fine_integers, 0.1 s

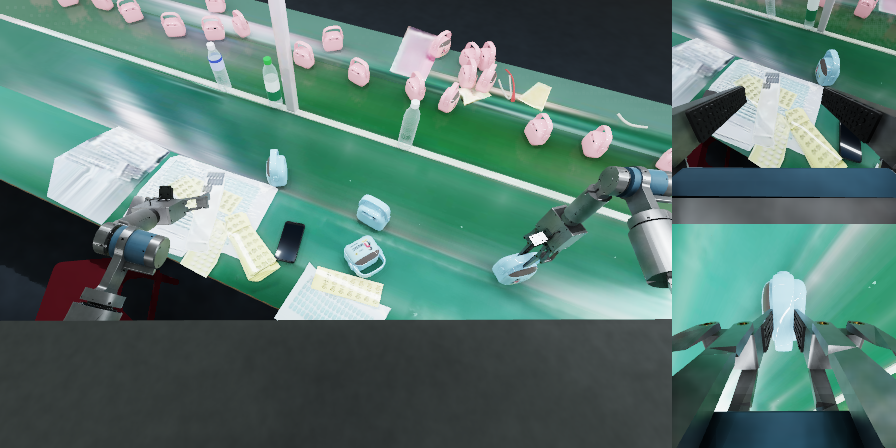R 415 -553 146, -5 -1 -100, 97 25 -5, 23. L 563 408 263, 72 2 -69, 2 -100 -1, 93. Base. Camera 55 0 1015, 48 0 -88, 0 -100 0
41499,-55301,14602,-19047,-24555,678,2310,56343,40848,26289,-28722,-302,-12302,9313,0,0,0

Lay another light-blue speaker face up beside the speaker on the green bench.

41734,-52727,15002,-22014,-21161,1334,0,56340,40850,26291,-28722,-315,-12286,9314,-7,0,5
